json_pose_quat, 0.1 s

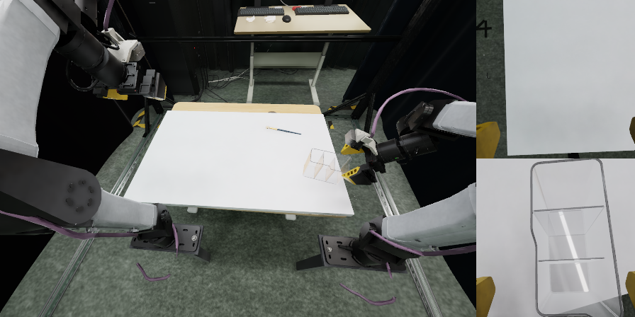R 239 -266 106, 13 63 -77, 97 -25 -4, 94. L 279 327 313, 46 -1 -89, 0 -100 1, 94. Camera -87 34 563, 58 8 -81, 8 -100 -4
{"right": {"position": [0.239, -0.266, 0.106], "rotation": [0.224, -0.746, -0.571, -0.258], "gripper": 0.094}, "left": {"position": [0.279, 0.327, 0.313], "rotation": [0.006, 0.971, 0.002, 0.239], "gripper": 0.094}}

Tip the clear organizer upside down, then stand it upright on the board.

{"right": {"position": [0.250, -0.262, 0.084], "rotation": [0.206, -0.742, -0.578, -0.270]}}
